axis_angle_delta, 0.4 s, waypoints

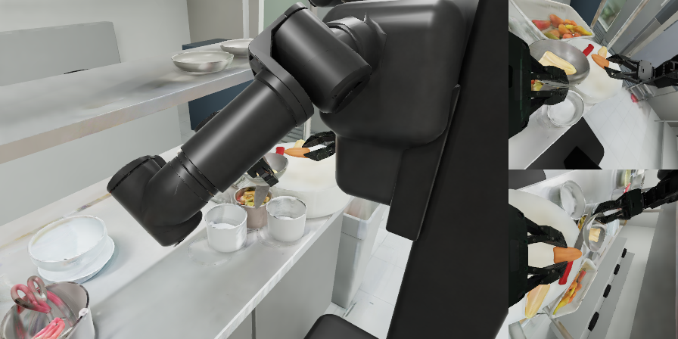R 270 -248 184, 78 49 -40, 62 -73 30, 36. L 266 -58 169, -1 -67 -74, -82 43 -38, 8. Camera -227 663 685, 54 -69 -48, -79 -61 -1

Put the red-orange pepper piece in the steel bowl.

right position: 3.6 7.3 6.5; rotation: -0.56 0.21 -0.80 17.8; gripper: 3.0
left position: 0.0 0.0 0.0; gripper: 0.0
